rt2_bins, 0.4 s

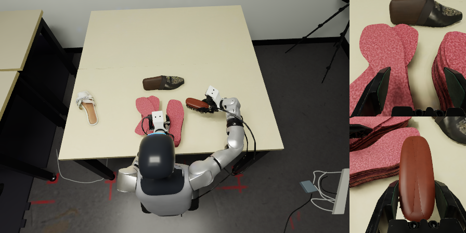R 367 -191 153, 37 72 -58, 89 -46 -1, 43. L 338 24 108, 91 6 -41, 7 -100 1, 69. Camera -139 -43 1031, 46 -1 -89, -5 -100 -1

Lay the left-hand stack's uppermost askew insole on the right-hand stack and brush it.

0 128 129 128 128 128 128 255 133 150 114 126 134 154 37
